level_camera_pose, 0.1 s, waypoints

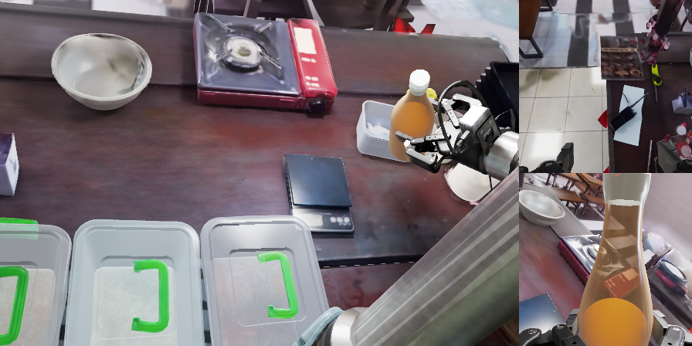R 421 612 625, -44 49 75, 57 -50 66, 76. L -610 350 287, -7 89 46, 99 0 15, 88. Camera 860, 18 79 59, 98 -22 0
R605653406456549575557450566076 L347587322493589546599500515088

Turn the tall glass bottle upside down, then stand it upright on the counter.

R618670407435547560568500574036
